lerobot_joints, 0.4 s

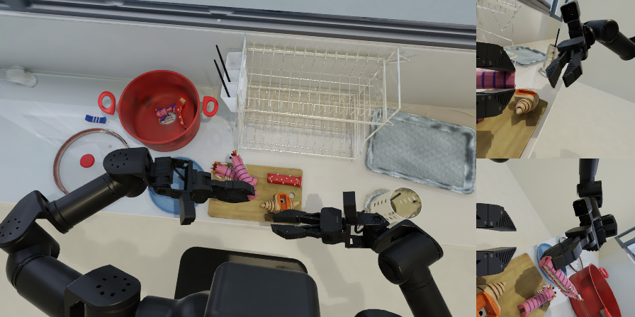R joints 24 -48 -8 -139 -53 48 53, 237 -62 147, -6 95 -32, 85 -12 -51, 26. L joints -35 67 -55 -116 -13 -33 -26, 310 27 149, 8 -92 -39, -36 34 -87, 29. Camera 147 35 1019, 29 4 -96, 13 -99 0
{"right_j1.pos": 24.2, "right_j2.pos": -48.1, "right_j3.pos": -7.8, "right_j4.pos": -139.4, "right_j5.pos": -53.3, "right_j6.pos": 47.8, "right_j7.pos": 52.6, "right_grip.pos": 24, "left_j1.pos": -34.9, "left_j2.pos": 67.3, "left_j3.pos": -55.2, "left_j4.pos": -116.5, "left_j5.pos": -12.7, "left_j6.pos": -33.4, "left_j7.pos": -26.3, "left_grip.pos": 27}

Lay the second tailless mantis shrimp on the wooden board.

{"right_j1.pos": 27.7, "right_j2.pos": -60.9, "right_j3.pos": -10.9, "right_j4.pos": -139.5, "right_j5.pos": -34.6, "right_j6.pos": 30.8, "right_j7.pos": 66.3, "right_grip.pos": 22, "left_j1.pos": -37.1, "left_j2.pos": 66.7, "left_j3.pos": -57.2, "left_j4.pos": -132.3, "left_j5.pos": -2.7, "left_j6.pos": 1.3, "left_j7.pos": -46.2, "left_grip.pos": 0}
